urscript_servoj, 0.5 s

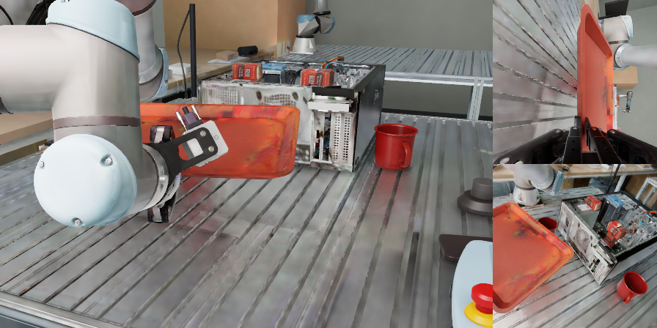R joints 33 -34 50 -37 -75 -84, 451 -329 108, -28 90 -33, -9 31 95, 8. Camera 796 -886 352, -36 87 -34, 92 38 0
servoj([0.5695, -0.5910, 0.8792, -0.6484, -1.3096, -1.4728])
rq_move(231)

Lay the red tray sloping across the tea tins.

servoj([0.5824, -0.7425, 1.0407, -0.6591, -1.2431, -1.4559])
rq_move(254)
